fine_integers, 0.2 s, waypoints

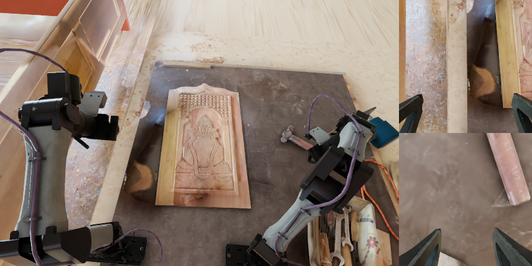R 351 -466 106, 15 3 -99, 50 -86 5, 53. L 276 274 307, 47 0 -88, 0 -100 0, 90. Camera -90 -30 874, 55 2 -83, 7 -100 3
35099,-46647,10636,30165,8234,2382,5310,27590,27372,30680,30484,68,7593,8960

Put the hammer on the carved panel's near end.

39220,-46113,10578,29244,10596,3110,5390,27584,27366,30686,30479,68,7596,8960
